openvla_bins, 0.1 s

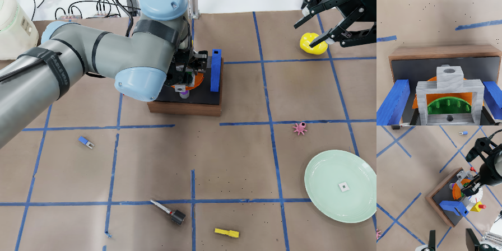R 203 -158 464, -40 22 89, -67 -73 -12, 38. L -16 -147 747, 8 19 98, -99 -7 10, 70. Camera 802, -5 -42 -91

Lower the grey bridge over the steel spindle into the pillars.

128 126 124 128 128 128 111 128 128 128 128 128 128 235
